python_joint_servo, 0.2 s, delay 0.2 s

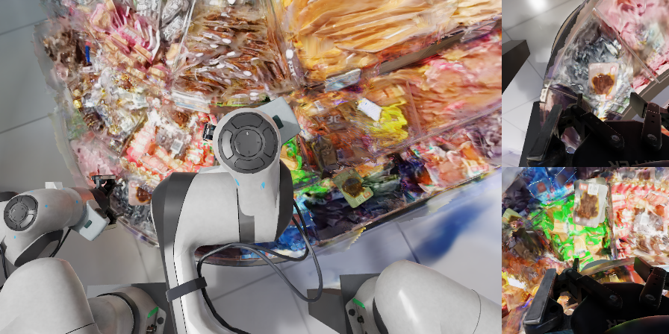R joints -32 -78 72 -145 69 112 18, 347 16 1131, 36 3 -93, 26 96 13, 88. L joints -67 -63 133 -156 120 152 48, 302 366 814, 25 -23 -94, 97 0 26, 78. Camera 78 9 1852, 28 -1 -96, -4 -100 0
right.servo_j([-0.566, -1.354, 1.256, -2.523, 1.212, 1.947, 0.310])
right.gripper.move(0.088)
left.servo_j([-1.172, -1.099, 2.321, -2.721, 2.088, 2.648, 0.838])
left.gripper.move(0.078)

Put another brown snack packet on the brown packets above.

right.servo_j([-0.507, -1.377, 1.382, -2.614, 1.357, 1.992, 0.399])
